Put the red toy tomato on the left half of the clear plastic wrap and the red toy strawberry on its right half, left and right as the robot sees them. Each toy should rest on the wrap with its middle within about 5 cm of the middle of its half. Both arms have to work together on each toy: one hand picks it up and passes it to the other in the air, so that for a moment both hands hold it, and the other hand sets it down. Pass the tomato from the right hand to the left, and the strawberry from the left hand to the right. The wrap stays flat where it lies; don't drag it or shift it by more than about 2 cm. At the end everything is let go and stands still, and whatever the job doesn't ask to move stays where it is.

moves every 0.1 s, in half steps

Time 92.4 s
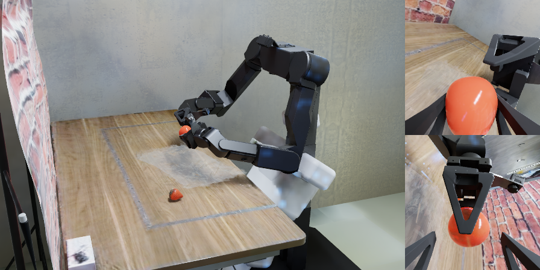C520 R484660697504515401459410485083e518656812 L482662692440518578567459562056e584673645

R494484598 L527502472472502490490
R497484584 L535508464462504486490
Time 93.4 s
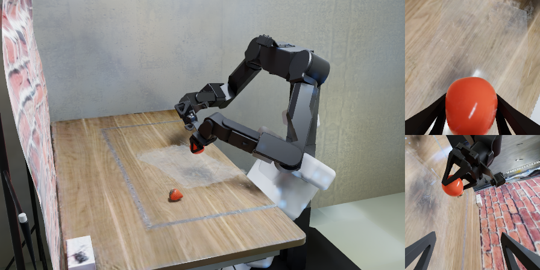C520 R484657713503515401460410485083e523650826 L495675677463584541562489577056e580659625

R499496504 L529554474456508480490
R499498504 L528570481461508479490e481466472
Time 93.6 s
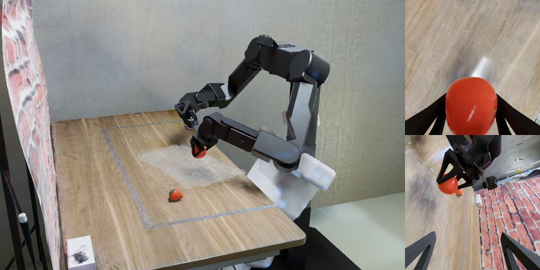C520 R484657713503515401460410486083e523650826 L497680675470591530564496577056e578657623

L524578481478502485490e495468468
L515578471488500493490
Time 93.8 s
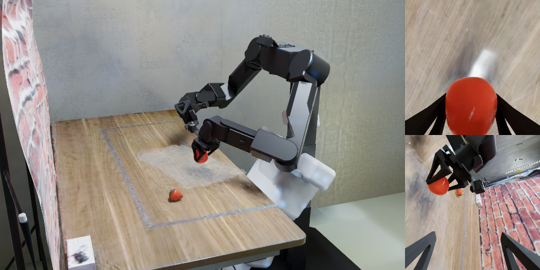C520 R484657713503515401460410486083e523650826 L498686675472593525566500575056e577654620

L513566471496496494490
L516554485498498493490
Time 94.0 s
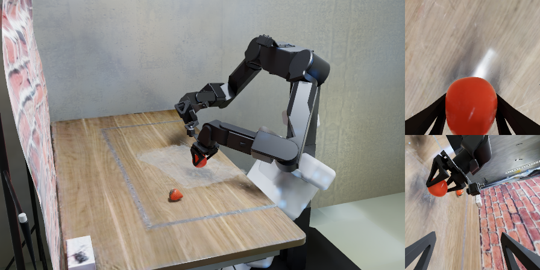C520 R484657713503515401460410486083e523650826 L497689673471593524565501576056e577654619

L519540490498498493490e507490488
L520532492498498493490e505488487
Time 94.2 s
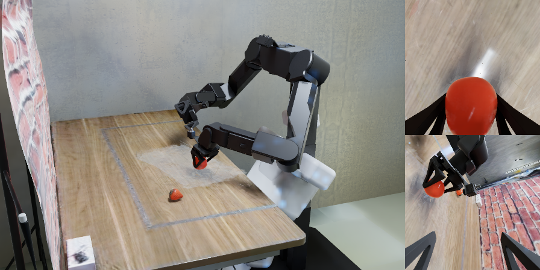C520 R484657713503515401460410486083e523650826 L498692674472593524565500576056e578653619

L516522487496500492490
L505510487
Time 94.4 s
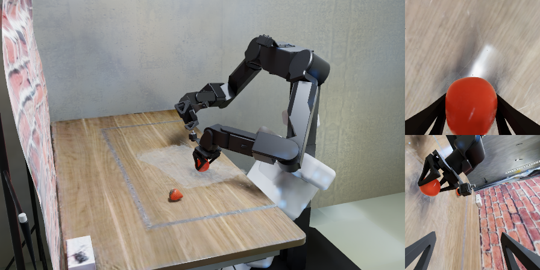C520 R484657713503515401460410486083e523650826 L499693674473593524566500575056e578653618

L503506486499498497529
L503506486499496497529
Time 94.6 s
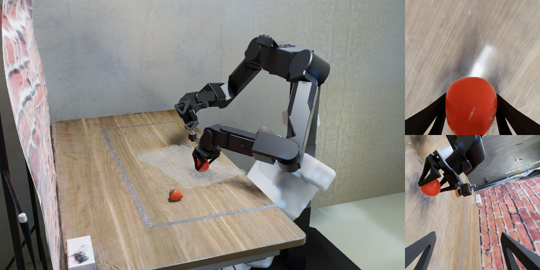C520 R484657713503515401460410486083e523650826 L499693674474594523565500576067e578653618

L502508488499498497526
L503506492498498499507
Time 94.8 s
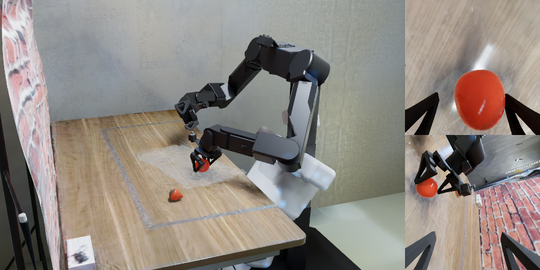C520 R484657713503515401460410486083e523650826 L499694673474594523565500576083e578652618

L503504497
hold
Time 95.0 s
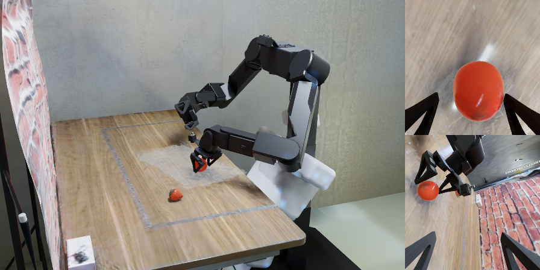C520 R484657713503515401460410486083e523650826 L499694672474594523564500576083e578652618

L503500503
hold
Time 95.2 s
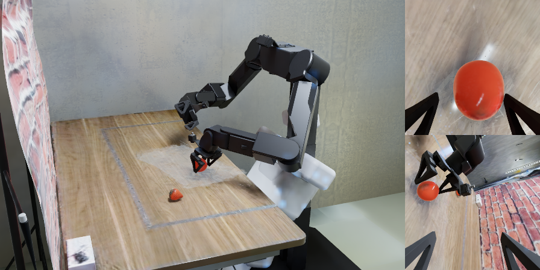C520 R484657713503515401460410486083e523650826 L499694672474594523564500576083e578652618

hold
hold
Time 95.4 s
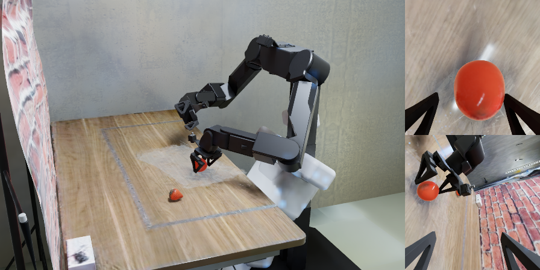C520 R484657713503515401460410486083e523650826 L499694672474594522564500577083e578652618

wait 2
L506470494500502500491
L513442488500502500491
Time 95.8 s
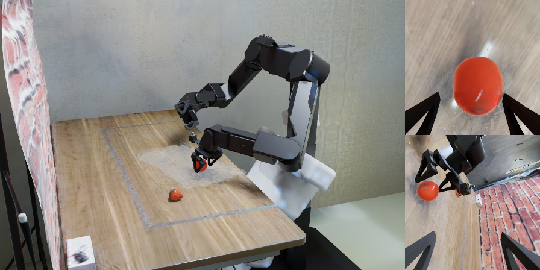C520 R484657713503515401460410486083e523650826 L501693671476595522565499576077e579652617

L510406461505488510495
L499380438509476522500e537440439
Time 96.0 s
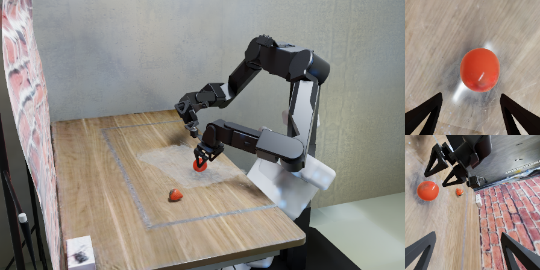C520 R484657713503515401460410486083e523650826 L502684667472593523559498581074e582649613

L488400404508468531500e558436434
L481430378505464534500
